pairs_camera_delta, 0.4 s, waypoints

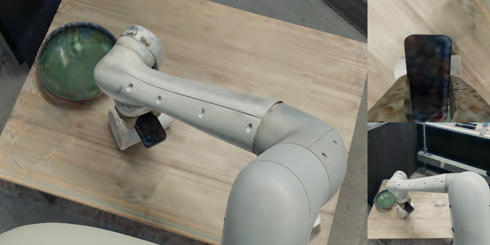R -89 -12 1244, 0 36 93, -88 44 -16, 50. Camera 1289, 0 -35 -94

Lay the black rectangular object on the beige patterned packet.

position x=+150 y=+2 z=+16 rotation rx=+0.1 ry=-9.8 rz=-25.6 grip=-43
